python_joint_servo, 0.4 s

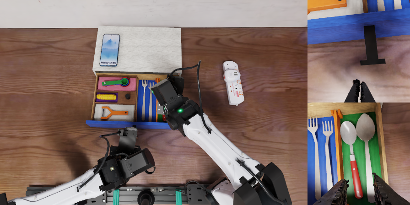R joints 34 88 62 -36 15 34, 333 -90 132, 51 0 -86, -8 -100 -5, 27. L joints -67 72 38 -40 -29 -53, 178 68 87, 56 -2 -83, -13 -99 -7, 0. Camera 75 -21 866, 32 -1 -95, -1 -100 1
right.servo_j([0.591, 1.538, 1.080, -0.634, 0.266, 0.597])
right.gripper.move(0.027)
left.servo_j([-1.172, 1.255, 0.660, -0.691, -0.509, -0.925])
left.gripper.move(0.000)

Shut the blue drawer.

right.servo_j([0.462, 1.492, 1.162, -0.950, 0.341, 0.912])
left.servo_j([-1.245, 1.404, 0.577, -0.471, -0.613, -1.099])
